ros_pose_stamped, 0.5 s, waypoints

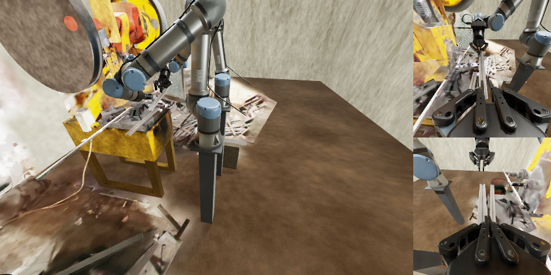R 436 -132 133, -7 82 -57, 99 10 2, 2. L 393 125 178, 7 -89 -46, -100 -7 -1, 14. Camera -141 956 527, 17 -81 -57, -98 -21 0
right_pose: {position: {x: 0.4365, y: -0.1316, z: 0.1326}, orientation: {x: -0.590, y: -0.661, z: -0.319, w: 0.337}}
right_gripper: {position: 0.0019}
left_pose: {position: {x: 0.3932, y: 0.1246, z: 0.1784}, orientation: {x: 0.625, y: -0.582, z: 0.383, w: 0.352}}
left_gripper: {position: 0.0145}

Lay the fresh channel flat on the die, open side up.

right_pose: {position: {x: 0.4356, y: -0.1102, z: 0.1546}, orientation: {x: -0.591, y: -0.637, z: -0.337, w: 0.363}}
right_gripper: {position: 0.0003}
left_pose: {position: {x: 0.3932, y: 0.1246, z: 0.1783}, orientation: {x: 0.626, y: -0.582, z: 0.383, w: 0.351}}
left_gripper: {position: 0.0143}
